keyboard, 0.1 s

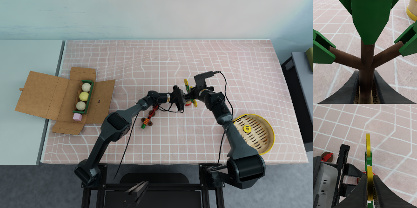R 178 838 386, -18 80 56, 95 0 31, 5. L 176 963 393, 90 40 16, 16 1 -99, 14. Camera 1016, 0 94 35, 100 0 0

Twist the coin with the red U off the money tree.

R> a1 e6 x5 L> x14
